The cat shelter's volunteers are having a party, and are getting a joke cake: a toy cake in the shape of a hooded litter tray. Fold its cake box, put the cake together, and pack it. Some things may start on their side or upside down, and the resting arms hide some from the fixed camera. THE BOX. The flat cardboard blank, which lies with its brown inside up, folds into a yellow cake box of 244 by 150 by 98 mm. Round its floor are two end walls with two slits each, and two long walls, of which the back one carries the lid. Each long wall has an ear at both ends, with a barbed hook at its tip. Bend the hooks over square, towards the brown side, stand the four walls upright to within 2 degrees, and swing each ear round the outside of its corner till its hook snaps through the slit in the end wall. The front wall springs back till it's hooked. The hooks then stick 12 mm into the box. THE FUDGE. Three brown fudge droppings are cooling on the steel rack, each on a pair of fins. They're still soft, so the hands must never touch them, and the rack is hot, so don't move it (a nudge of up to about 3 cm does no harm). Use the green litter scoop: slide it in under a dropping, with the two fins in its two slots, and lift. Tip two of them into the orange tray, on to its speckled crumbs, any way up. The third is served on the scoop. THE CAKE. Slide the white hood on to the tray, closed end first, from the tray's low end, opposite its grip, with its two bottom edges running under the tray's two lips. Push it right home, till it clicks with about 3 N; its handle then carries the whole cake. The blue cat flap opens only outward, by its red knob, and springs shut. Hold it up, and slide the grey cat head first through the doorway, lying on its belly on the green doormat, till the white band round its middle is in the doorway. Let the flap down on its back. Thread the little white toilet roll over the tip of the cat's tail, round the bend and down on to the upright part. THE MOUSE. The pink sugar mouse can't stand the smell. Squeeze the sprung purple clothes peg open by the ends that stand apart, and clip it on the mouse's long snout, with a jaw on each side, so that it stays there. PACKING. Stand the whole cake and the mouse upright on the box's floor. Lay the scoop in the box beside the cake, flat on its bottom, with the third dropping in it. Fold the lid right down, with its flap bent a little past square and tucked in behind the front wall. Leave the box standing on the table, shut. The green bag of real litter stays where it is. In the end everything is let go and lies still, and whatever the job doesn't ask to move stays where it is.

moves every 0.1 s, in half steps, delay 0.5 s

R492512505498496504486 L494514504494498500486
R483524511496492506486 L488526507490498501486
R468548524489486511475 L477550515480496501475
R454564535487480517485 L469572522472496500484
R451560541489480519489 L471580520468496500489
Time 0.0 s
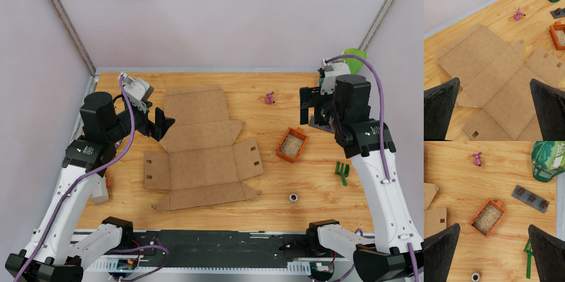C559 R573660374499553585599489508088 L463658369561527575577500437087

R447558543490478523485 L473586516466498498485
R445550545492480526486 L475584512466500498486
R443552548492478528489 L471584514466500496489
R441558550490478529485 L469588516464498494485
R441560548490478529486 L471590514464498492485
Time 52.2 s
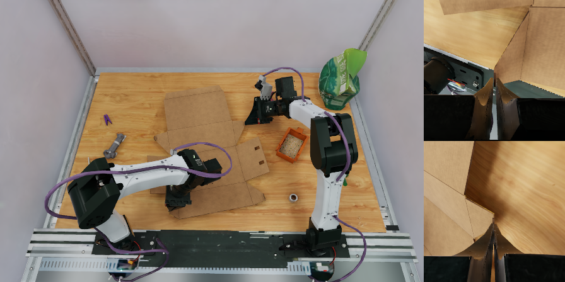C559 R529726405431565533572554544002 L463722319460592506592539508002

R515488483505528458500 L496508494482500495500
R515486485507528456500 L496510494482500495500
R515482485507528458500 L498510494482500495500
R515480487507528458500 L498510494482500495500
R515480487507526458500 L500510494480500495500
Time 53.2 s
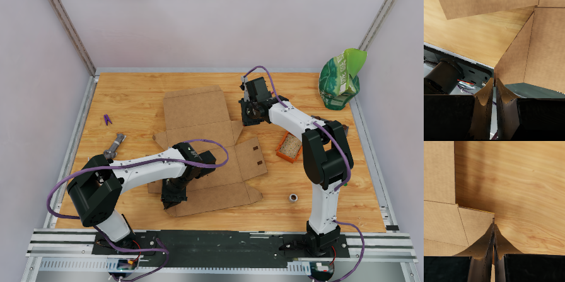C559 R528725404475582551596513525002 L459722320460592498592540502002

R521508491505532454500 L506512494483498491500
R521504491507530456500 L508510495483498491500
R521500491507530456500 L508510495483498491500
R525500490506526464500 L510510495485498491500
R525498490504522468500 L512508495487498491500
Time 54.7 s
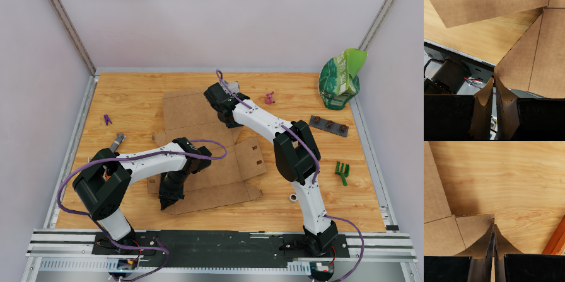C559 R526723403529577557594465498002 L457723320459590487591541496002

R520496497503506490500 L514504499495496492500
R520498497503506490500 L514504499497496492500
R520498497503506490500 L514504499497496492500
R520496497503506490500 L514504499497496492500
R520498497503506490500 L514504499497496492500
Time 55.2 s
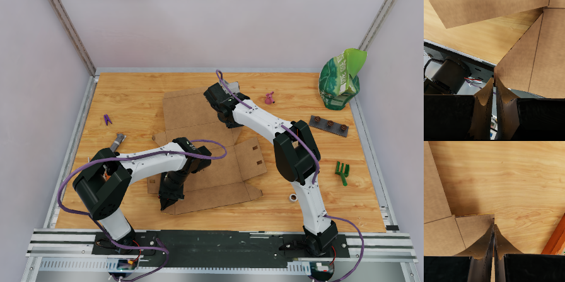C559 R526723403530577557594465498002 L457723320459590486591540495002

R520498497503506490500 L514504499497496492500
R520498497503506490500 L514504499497496492500
R520498497503506490500 L512504501498498494500
R520498497503506490500 L510502503
R518498497503506492500 L508502503
R514498497502506494500 L504500504
R512500497502504494500 L504500504
R512500499502504494500 L502500504
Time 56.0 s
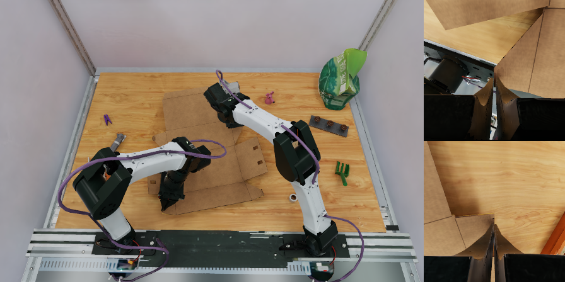C559 R526723403530576557593465498002 L458724320461591484592539496002

R510500499 L502500504
R510500499 L502500504
R510500499 L502500504
R508500499 L502500504
R510500499
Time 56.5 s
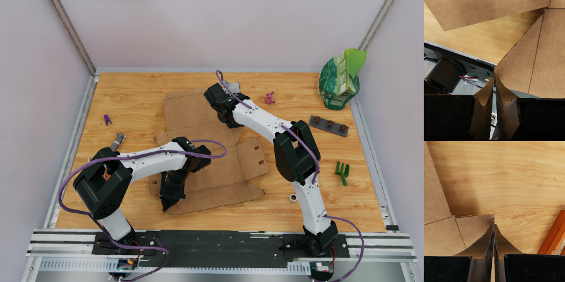C559 R527723402532575557593463497002 L458724319463591483593537496002

R508500499
R506502498
R506502498
R506502498
R504502498
R504502498
R504502498
R504504498
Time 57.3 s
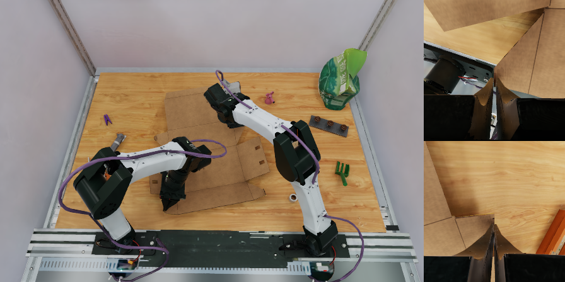C559 R528722402534575557592462496002 L459724320463591483593537496002

R502502498
R502504498
R502502498
R502504498
R502504498498500500512 L498498500500500500514
R502504498498500500512 L498498500500500500512
R502504498498500500511 L498498500500500500510
R502502498
R502502498
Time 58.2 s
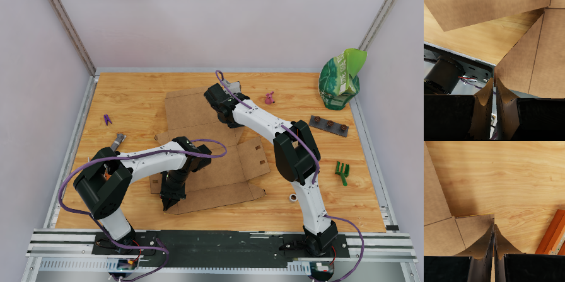C559 R528722402534574557592461495002 L459724320463592483593537497002

R502502498
R502502498
R502504498
R502504498
R500498494 L500494500502500496500
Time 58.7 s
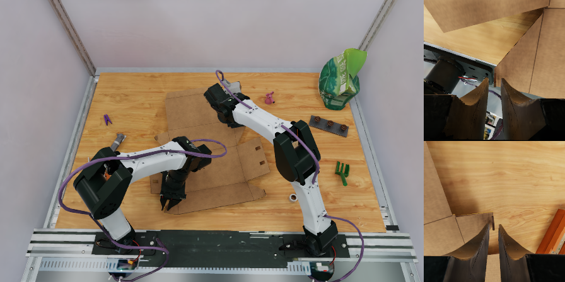C559 R528722402534574557592462495013 L459724320464592483593536496014

R497492490 L500488500503500492500
R493482482 L504478500507500486500
R488472475 L506470500509500481500
R482460471 L508462501512500473500
R480448471 L508458501514500467500
R489444477504502506500 L506462498512500469500
R501442482503504512500 L506468496510502471500
R515438479498506524500 L499486508507502478500
R520430473496508536500 L492498524505500484500
R520438463491508544500 L485508551511498483500
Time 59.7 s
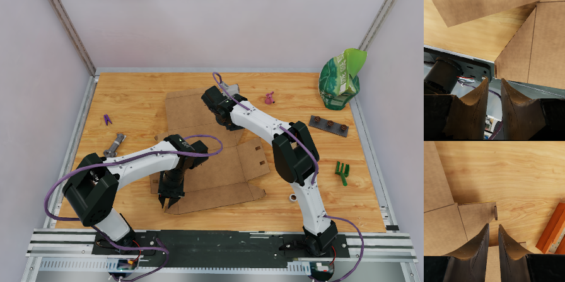C559 R526722399535576555592460496013 L460720321473596488596527498014

R526452464489508545500 L481510573515498481500
R522470465487506541500 L483510577519500479500
R514482467487504541505 L485508583524502477506
R506484470491502544505 L488508587526504478506
R504482472493502546500 L488508595529504478505
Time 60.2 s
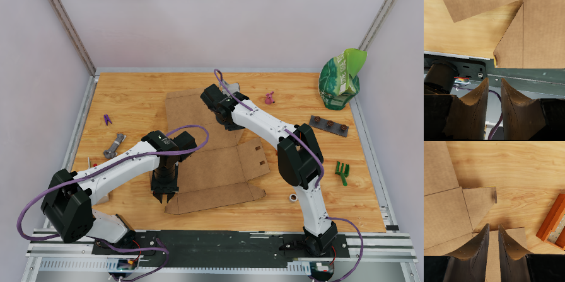C559 R526716395530578554594467495013 L460714324488599495599512502014

R497478484498500538500 L495506572525506484500
R495474488501500540500 L497506576527506484500
R495478488501500542500 L497504584529506484500
R501484478499500544500 L490504600533502484500
R499478488502500536500 L493504582527502488500
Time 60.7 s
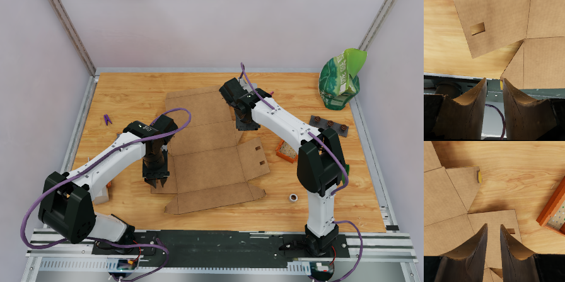C559 R532713388517587546599485492018 L454714337498600504600502508019

R495474492506498538500 L496506586529502490500
R493476490505498540500 L498506594531504490500
R499482482505498546500 L493506610537500490500
R499478490506498538500 L494502592531500492500
R495476492507496541500 L496500598535500492500
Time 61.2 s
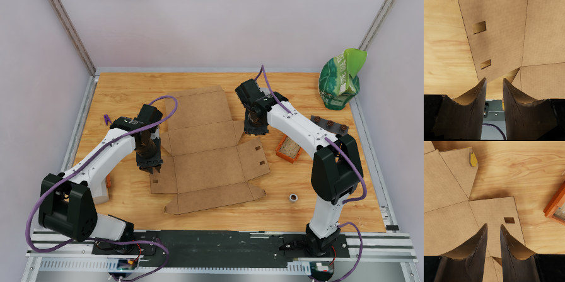C559 R535712383503591542599502489018 L449715350505598517599493510019

R489476491509494543500 L495500604536500494500
R495484484507494545500 L491500614538498494500
R504482476511496553505 L491506616538498496500
R502478476514494559505 L493510616538498498500
R504480472518492563505 L500510596532500498500
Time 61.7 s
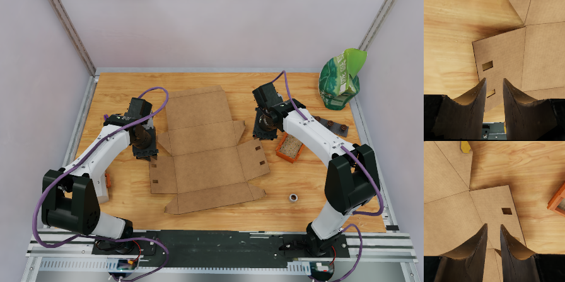C559 R538712379490590542597518486018 L446716362507595530599489511019

R500478474520488565500 L505510576526502498500
R498480474524486568500 L506502555520502497500
R498482472528482568500 L507498541516502497500
R498484470532480566500 L506498532514502499500
R500484470536476564500 L506498528512502499500
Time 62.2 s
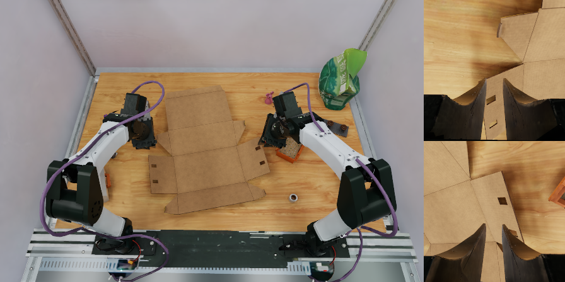C559 R542714373472586542591538483022 L443719376507590542598486512019

R496486474540474559500 L506500526512502499500
R493486478541474551500 L504500524510502499500
R491484483541474541500 L504500524510502499500
R489476491538476531500 L504500524510502499500
R488482495535478522500 L504500524510502499500
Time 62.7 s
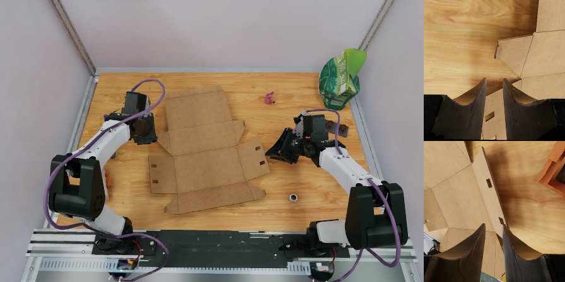C559 R548719365447571546573566482023 L443720381508588547598485511019

R488486495531480518500 L504500524510500499500
R491492491527482516500 L504500524510500499500
R493496491523484514500 L504500524510500499500
R495494492523484514500 L504500524510500499500
R495490492521486511500 L504500524510500499500
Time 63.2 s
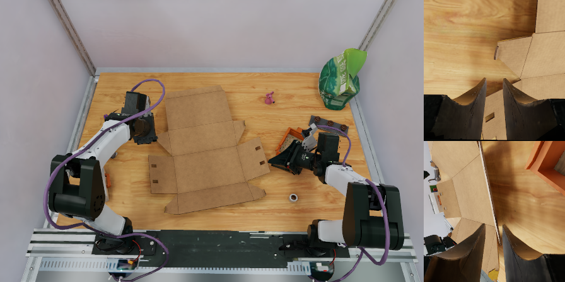C559 R549723360431551551555583492023 L443719381508588547598486510019

R493490491519486509500 L505500520508500499500
R488490493517486509500 L505500516506500498500
R488490493516486507500 L503500508
R489490491514488507500 L502500504
R489484489514488507500
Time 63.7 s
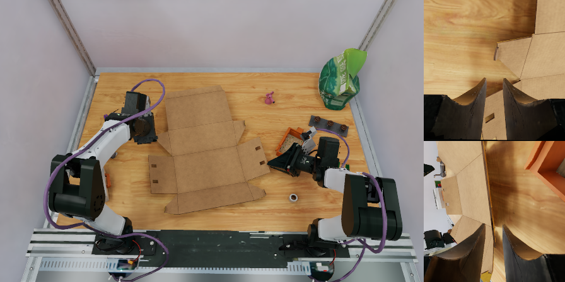C559 R549726360427545551551586498023 L443719382508587549598485510019

R489484489514488507500
R491484489514488507500
R489484489512488507500
R489484487512488507500
R489484487512488507500
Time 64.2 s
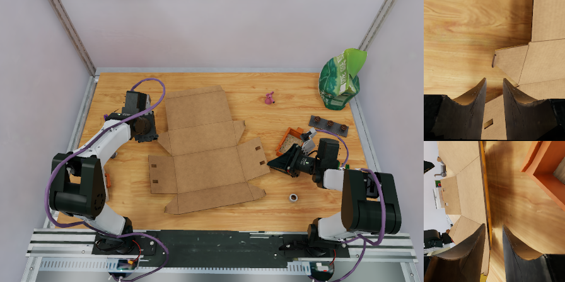C559 R549727360427543552551586500023 L443719384508586550598485510019

R489484487512488507500
R489484489512488507500
R489482489512488507500
R489482489512488507500 L502504498
R491484489512488507500
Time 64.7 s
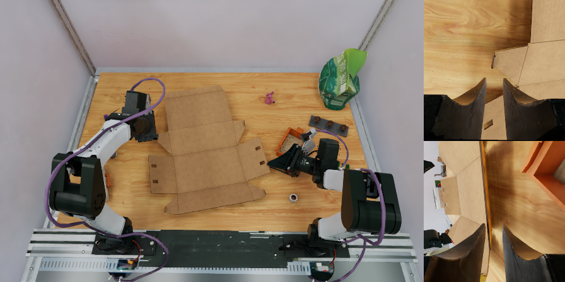C559 R549727360427543553551586501023 L443719384508586551598485510019

R491484489512488507500
R489484489512488507500
R489484489512488507500
R489484489512488507500
R489484489509488509500
R489484489509488509500
R491484489510488507500
R491488489508490507500
R493488490508490507500
R493488490508490507500
R493488490508490505500
R493490490508490505500
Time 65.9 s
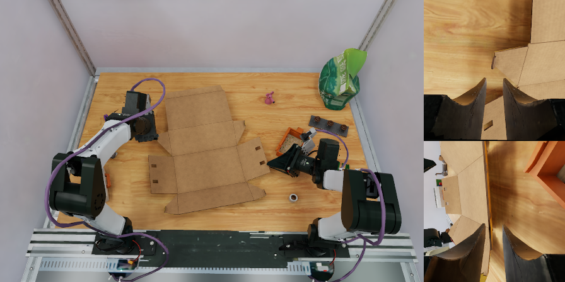C559 R549726360426542552550586503023 L443720384508586551598485510019

R493490491508492505500
R493490491508492505500
R493490491508492505500
R495490492506492504500
R495490492506492504500
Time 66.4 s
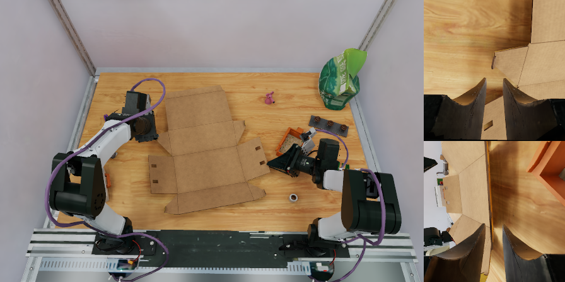C559 R549726360425541552550587503023 L443720384508586551598485510019

R495490492506492504500
R495490492506492504500
R495492492506492504500
R491494491506492502500 L498500502500504496500
R487496491506494500500 L498502504501506490500
R479500491506494500500 L497508508503512482500
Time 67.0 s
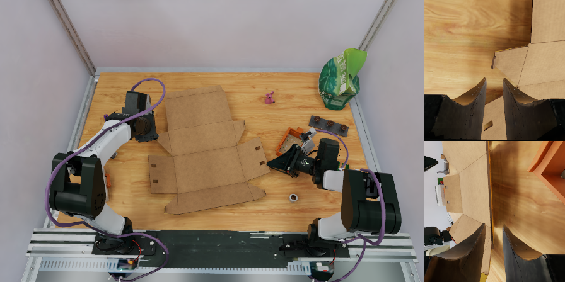C559 R548726360425541552549587504023 L443720384508586551598485510019

R473504490506494498500 L495512512504516476500
R476502494506496498500 L499510512503516480500
R484502501 L507508514505518480500
R490504503 L513506517507518482500
R492504503 L511504515507516486500
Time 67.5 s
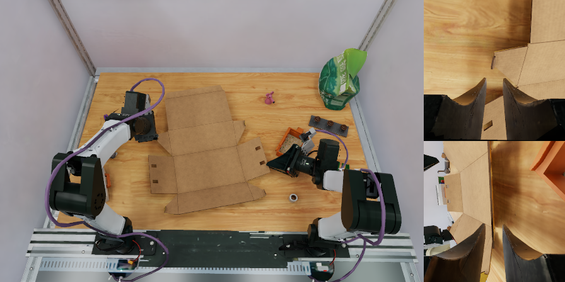C559 R548726359424540551549587505023 L443720384510585551598482509019

R494504502 L509506515505512490500
R496500502 L509506515504508494500
L511506513504508496500
L507506512504506498500
L507504510504506498500
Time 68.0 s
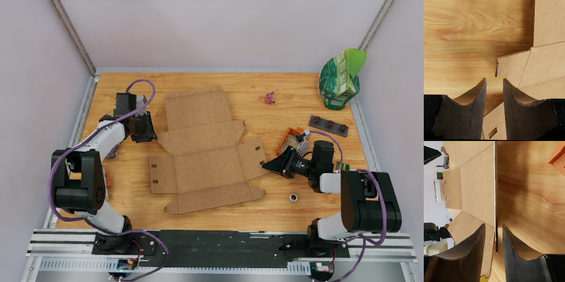C559 R544727358423540550550587507023 L442723386524583550595470504019

L505500508504506498500
L506498506504506498500
L506496504504506498500
L506496502504506498500
L506496502502506498500
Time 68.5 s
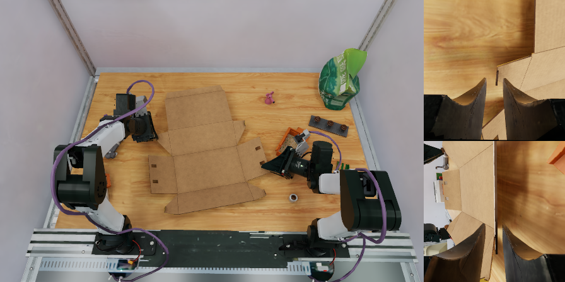C559 R544727358423540551550587507023 L443725388526583550595469503019

L506496500
L506496502
L504496502
L504496502
L504496502
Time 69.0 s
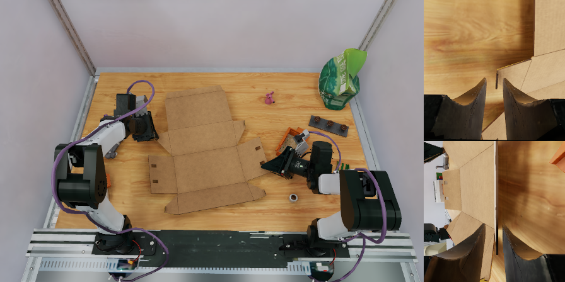C559 R543727358423539551550586508023 L443726388526582551595468503019

L504494502
L504494502
L504494502
L504496502
L504496502
L502494502
L500492502
R500500500498500500495 L500492502502504500495
R500500500498500500495 L500492502502502500495
R500500500498500500495 L500492502502502500495
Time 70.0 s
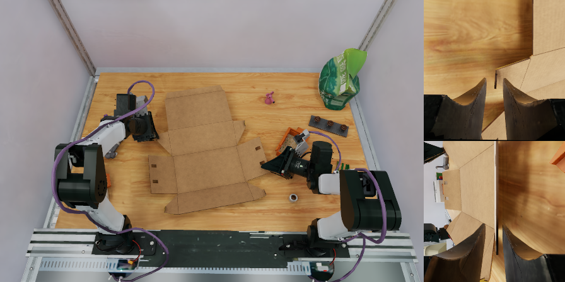C559 R543727358423539551550586508023 L443726388527582550595468501019

R500500500498500500491 L500492502502502500492
R500500500498500500495 L500492502502502500495
R500500500498500500492 L500492502502502500494
R502500500500500500494 L500492502502502500495
R502500502500500500495 L500492502502502500495
R500498502500500500495 L500492502
